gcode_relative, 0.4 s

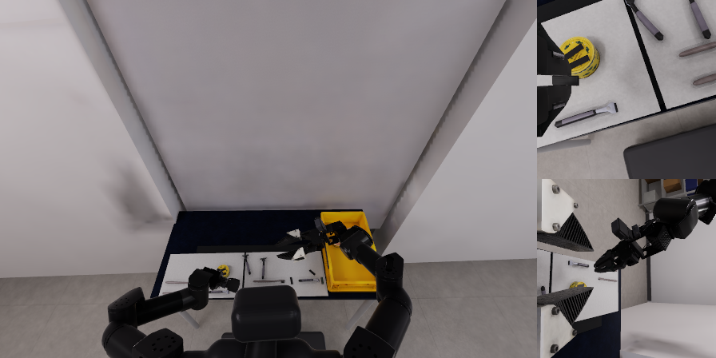R 487 -43 330, -13 93 -35, 99 12 -7, 53. L 428 260 124, 31 -1 -95, -91 29 -30, 11. Camera -55 -47 1398, 69 4 -73, 2 -100 -4

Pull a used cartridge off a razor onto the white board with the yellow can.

T1 G91 G1 X0.0 Y0.0 Z0.0 A0.0 B0.0 C0.0 S53.5
T2 G91 G1 X-9.1 Y44.9 Z-32.3 A5.7 B5.6 C8.1 S0.0
